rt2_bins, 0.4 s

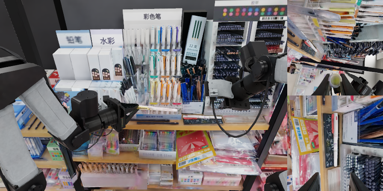R 312 -231 161, 53 29 -80, 84 -1 55, 34. L 305 63 139, 65 -74 -15, 18 -4 98, 12. Camera -251 -6 570, 83 5 -56, 5 -100 -3

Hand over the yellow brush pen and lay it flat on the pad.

0 123 127 137 133 131 133 166 130 90 121 128 126 129 242
